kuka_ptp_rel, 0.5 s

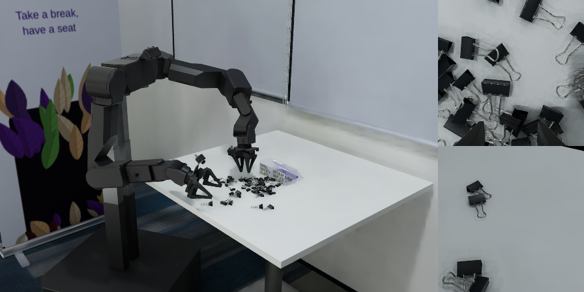R joints 4 5 -1 -105 -5 0 32, 447 -230 69, 94 0 -34, 0 -100 0, 99. L joints 77 -13 -101 66 54 -43 -48, 493 2 64, 9 -17 -98, -95 27 -14, 34. Camera 987 -1670 802, -32 88 -34, 94 34 0

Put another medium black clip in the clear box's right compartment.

L: PTP_REL {A1 -0.92, A2 8.87, A3 -1.89, A4 -20.25, A5 0.14, A6 -14.45, A7 6.79}
L: GRIP(35.3)
